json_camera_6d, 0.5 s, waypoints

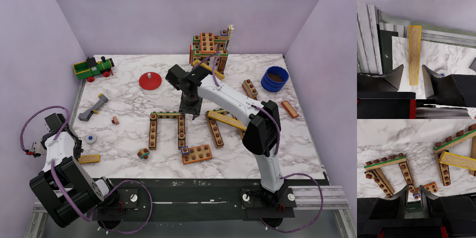R 45 -18 840, 5 24 97, 98 19 -10, 32. L -430 163 827, -50 47 73, -12 -87 48, 54. Camera 848, 0 -48 -88
{"right": {"position": [0.045, -0.018, 0.840], "rotation": [0.209, -0.951, 0.228, 0.977, 0.191, -0.098], "gripper": 0.032}, "left": {"position": [-0.430, 0.163, 0.827], "rotation": [-0.860, -0.149, -0.488, -0.121, -0.870, 0.479], "gripper": 0.054}}

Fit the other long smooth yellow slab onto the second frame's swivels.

{"right": {"position": [0.044, -0.018, 0.840], "rotation": [0.211, -0.951, 0.227, 0.976, 0.193, -0.098], "gripper": 0.033}, "left": {"position": [-0.436, 0.170, 0.845], "rotation": [-0.866, -0.169, -0.470, -0.091, -0.872, 0.481], "gripper": 0.054}}
